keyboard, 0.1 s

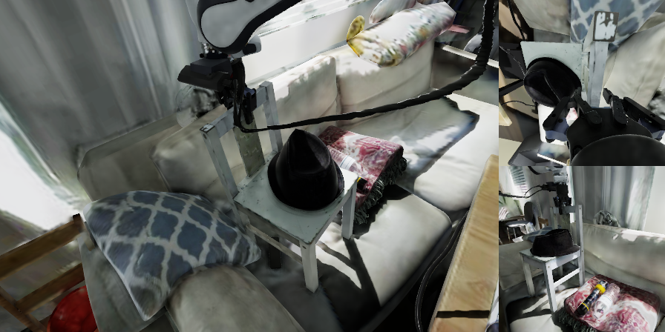R -48 398 613, 14 99 -1, -74 11 66, 55. Camera 842, -4 69 73, 100 6 0

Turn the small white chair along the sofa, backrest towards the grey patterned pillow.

> f3
